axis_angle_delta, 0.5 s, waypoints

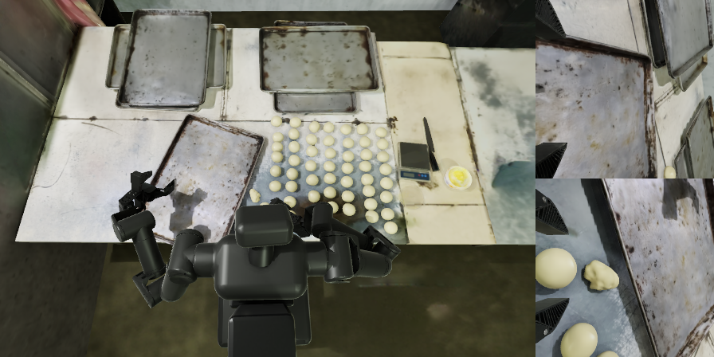R 246 -23 64, 45 52 -72, 76 -65 0, 73. L 375 440 128, 76 -30 -57, -37 -93 0, 108. Camera -33 -8 1274, 33 -1 -95, 0 -100 1

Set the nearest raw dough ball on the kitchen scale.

right position: -0.3 0.5 -2.4; rotation: -0.25 0.85 0.47 1.1; gripper: 6.9
